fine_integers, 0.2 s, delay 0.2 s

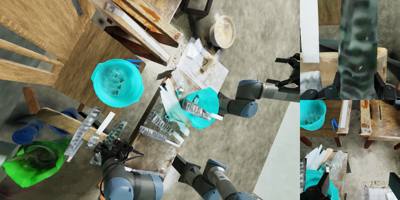R 380 -366 439, 49 -1 -87, 1 -100 2, 88. L 738 239 103, 0 0 -100, -99 12 0, 50. Camera 927 -9 722, -42 -7 -91, -80 -44 40
37956,-36610,43868,30263,284,7930,8758,73783,23918,10319,20874,-23467,23,5015

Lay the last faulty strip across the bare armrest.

37955,-36609,43869,30263,284,7931,8760,73792,23898,9971,20855,-23465,7,6040
